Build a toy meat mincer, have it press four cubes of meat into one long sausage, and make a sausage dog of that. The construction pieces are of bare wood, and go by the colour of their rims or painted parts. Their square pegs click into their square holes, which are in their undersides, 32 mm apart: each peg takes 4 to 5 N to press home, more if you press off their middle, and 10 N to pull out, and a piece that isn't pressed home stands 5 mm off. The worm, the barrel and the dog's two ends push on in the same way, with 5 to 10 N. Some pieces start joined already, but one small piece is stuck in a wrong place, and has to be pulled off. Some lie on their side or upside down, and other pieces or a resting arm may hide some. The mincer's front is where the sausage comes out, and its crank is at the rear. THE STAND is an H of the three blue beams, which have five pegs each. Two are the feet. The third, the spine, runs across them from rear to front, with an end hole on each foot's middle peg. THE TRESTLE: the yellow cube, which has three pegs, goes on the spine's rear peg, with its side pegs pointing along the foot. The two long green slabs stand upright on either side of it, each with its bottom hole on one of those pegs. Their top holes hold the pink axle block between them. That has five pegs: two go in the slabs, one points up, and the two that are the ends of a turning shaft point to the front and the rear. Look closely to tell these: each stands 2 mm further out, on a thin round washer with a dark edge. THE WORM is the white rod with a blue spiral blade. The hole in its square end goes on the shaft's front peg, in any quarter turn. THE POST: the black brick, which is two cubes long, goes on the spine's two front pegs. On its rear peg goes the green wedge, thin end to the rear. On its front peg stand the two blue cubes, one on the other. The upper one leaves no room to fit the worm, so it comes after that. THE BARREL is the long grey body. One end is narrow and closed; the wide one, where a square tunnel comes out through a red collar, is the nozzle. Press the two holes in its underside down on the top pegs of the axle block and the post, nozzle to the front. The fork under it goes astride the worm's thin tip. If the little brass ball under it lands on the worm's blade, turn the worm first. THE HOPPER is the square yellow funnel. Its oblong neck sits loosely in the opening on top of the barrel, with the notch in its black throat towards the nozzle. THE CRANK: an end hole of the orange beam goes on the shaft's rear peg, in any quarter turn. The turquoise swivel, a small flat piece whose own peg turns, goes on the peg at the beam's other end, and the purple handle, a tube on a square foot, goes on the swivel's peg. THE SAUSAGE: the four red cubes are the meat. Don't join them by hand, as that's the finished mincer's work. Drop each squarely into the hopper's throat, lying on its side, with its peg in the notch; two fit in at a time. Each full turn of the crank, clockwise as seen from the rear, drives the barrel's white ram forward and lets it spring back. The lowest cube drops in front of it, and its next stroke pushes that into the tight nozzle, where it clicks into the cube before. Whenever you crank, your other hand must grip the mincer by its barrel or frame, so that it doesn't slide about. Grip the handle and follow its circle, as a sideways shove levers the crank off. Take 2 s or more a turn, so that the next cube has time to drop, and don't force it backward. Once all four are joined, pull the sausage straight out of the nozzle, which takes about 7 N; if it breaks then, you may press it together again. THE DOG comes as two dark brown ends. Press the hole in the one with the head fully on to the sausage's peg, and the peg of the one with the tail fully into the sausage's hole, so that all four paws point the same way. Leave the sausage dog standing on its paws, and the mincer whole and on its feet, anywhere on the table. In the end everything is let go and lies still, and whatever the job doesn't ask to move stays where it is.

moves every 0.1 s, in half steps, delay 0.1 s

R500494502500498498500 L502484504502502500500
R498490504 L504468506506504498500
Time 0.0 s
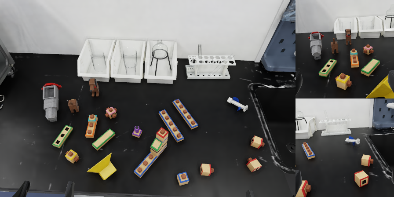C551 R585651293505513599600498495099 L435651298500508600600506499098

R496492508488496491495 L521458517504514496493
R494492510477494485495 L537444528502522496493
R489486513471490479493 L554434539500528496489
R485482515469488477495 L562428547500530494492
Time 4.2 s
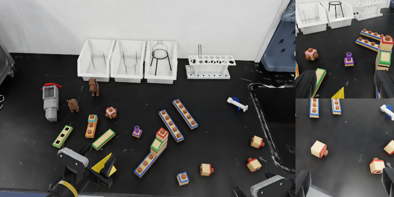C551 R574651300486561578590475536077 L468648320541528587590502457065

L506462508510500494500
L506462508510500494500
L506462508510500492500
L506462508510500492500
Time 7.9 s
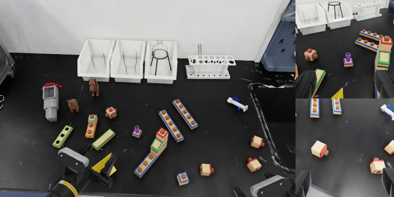C551 R574651300486561578590475536077 L468648320541528587590503457065

L504464508508500492500
L504464508508500494500
L504464508508500492500
L504464508510500494500
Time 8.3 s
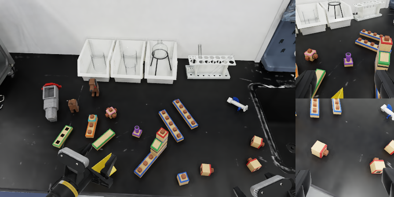C551 R574651300486561578590475536077 L468648320541528587590502456065

L504464508508500494500
L504464508508500494500
L504464508508498492500
L502464508508498492500
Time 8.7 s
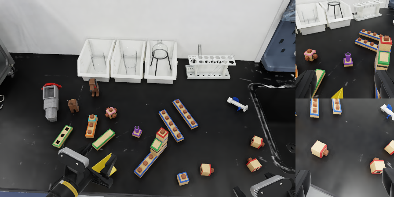C551 R574651300486561578590475536077 L468648320542528587590502456065

L502464508510498494500
L504464508510500494500
L504464508510500494500
L504464508510500494500
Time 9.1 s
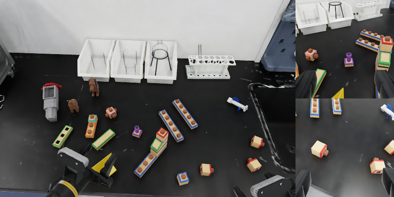C551 R574651300486561578590475536077 L468648320541528587590502457065

L504464508508500494500
L504464508508500494500
L504464508508500494500
L504464508508500494500
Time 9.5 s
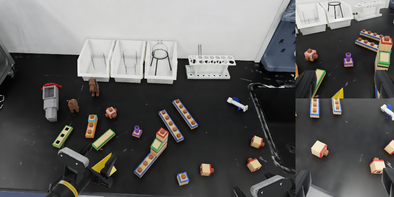C551 R574651300486561578590475536077 L468648320542528587590503456065

L504464508508498492500
L504464508508498492500
L502464508510498494500
L504464508510500494500
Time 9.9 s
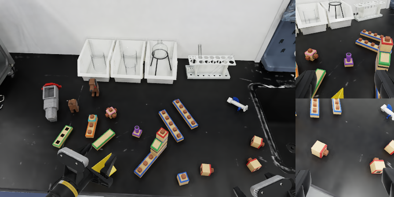C551 R574651300486561578590475536077 L468648320541528587590502457065

L506464508510500494500
L506464506508500494500
L506464506510500494500
L506464508510500494500
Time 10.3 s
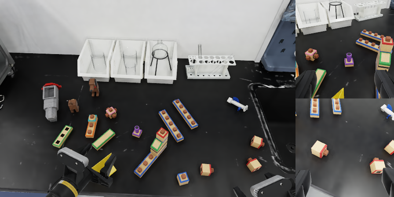C551 R574651300486561578590475536077 L468648320541528587590502457065

L506464506510500494500
L506464506508500494500
L506464506508500494500
L504464508508500494500
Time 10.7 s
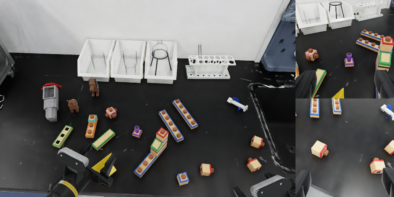C551 R574651300486561578590475536077 L468648320541528587590502457065

L504464508510502494500
L506464506510502494500
L506464506510500494500
L504464508508500492500
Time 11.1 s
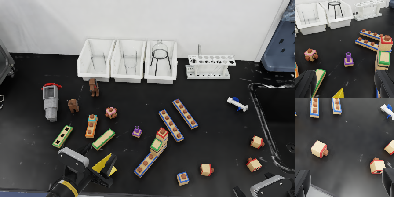C551 R574651300486561578590475536077 L468648320541528587590502456065

L504464508510500494500
L504464508508500492500
L504464508510498494500
L504464508510498492500
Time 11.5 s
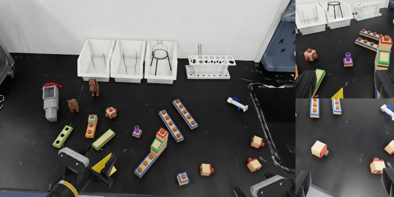C551 R574651300486561578590475536077 L468648320541528587590502456065

L502464508510498494500
L504464508508500494500
L506464506508500494500
L506464506508500494500
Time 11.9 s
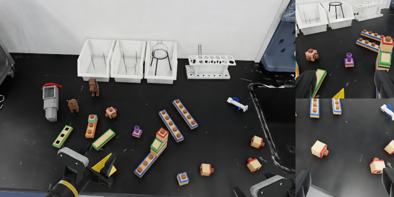C551 R574651300486561578590475536077 L468648320541528587590502457065

L504464506508500494500
L504464506508500494500
L504464506510500494500
L504464508510500494500
